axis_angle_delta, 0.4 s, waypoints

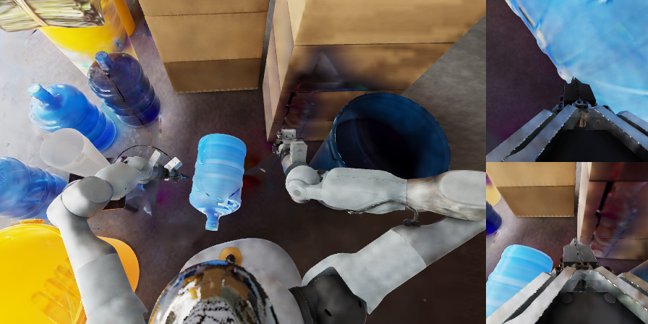R 522 -280 533, 83 -8 -55, -11 -99 -3, 0. L 524 135 207, 0 -54 -84, -79 -52 33, 0. Camera 141 -37 1352, 33 -9 -94, -22 -98 2

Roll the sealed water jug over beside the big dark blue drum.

right position: -0.9 -2.9 4.0; rotation: -0.45 -0.85 -0.26 2.4
left position: 0.0 -1.1 -0.1; rotation: -0.51 0.71 0.49 0.1
